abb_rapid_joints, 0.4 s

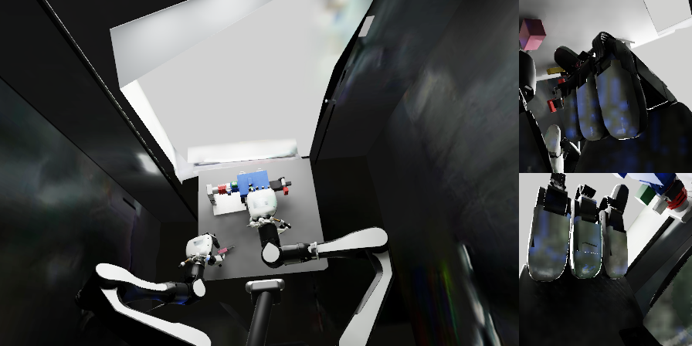R joints -14 -85 42 -99 -82 35, 439 30 164, 30 66 -69, -93 3 -37, 77, tips 44 121 73, 49 19 82, 23 78 2, 36 76 -13, 48 75 -28. L joints 62 -52 26 117 72 -104, 306 172 34, 28 -75 -60, 92 38 -6, 19, tips 30 -98 64, 34 -57 69, 9 -85 -1, 27 -83 -16, 40 -82 -29. Camera 74 8 1189, 43 0 -90, -4 -100 -2
T_ROB_R: MoveAbsJ [-13.9,-84.6,42.4,-98.7,-82.4,34.9], vmax, fine, tool0;
T_ROB_R: g_MoveTo 77.1;
T_ROB_R: Set_thumb [44.0,120.5,73.1];
T_ROB_R: Set_index [49.2,19.5,82.3];
T_ROB_R: Set_middle [22.7,77.7,1.7];
T_ROB_R: Set_ring [36.1,75.7,-13.4];
T_ROB_R: Set_little [48.3,74.7,-28.5];
T_ROB_L: MoveAbsJ [61.7,-51.9,25.7,116.6,72.2,-104.3], vmax, fine, tool0;
T_ROB_L: g_MoveTo 19.1;
T_ROB_L: Set_thumb [29.7,-98.4,63.9];
T_ROB_L: Set_index [34.2,-56.5,69.0];
T_ROB_L: Set_middle [9.4,-85.1,-1.2];
T_ROB_L: Set_ring [26.6,-82.7,-16.3];
T_ROB_L: Set_little [39.6,-81.6,-28.6];

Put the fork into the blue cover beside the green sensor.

T_ROB_R: g_MoveTo 82.7;
T_ROB_R: Set_thumb [44.2,119.8,73.1];
T_ROB_R: Set_index [49.4,20.3,82.2];
T_ROB_R: Set_little [48.4,74.8,-28.4];
T_ROB_L: MoveAbsJ [63.2,-55.2,28.2,117.2,73.2,-105.2], vmax, fine, tool0;
T_ROB_L: g_MoveTo 25.6;
T_ROB_L: Set_thumb [29.7,-98.0,63.8];
T_ROB_L: Set_index [34.3,-56.0,69.2];
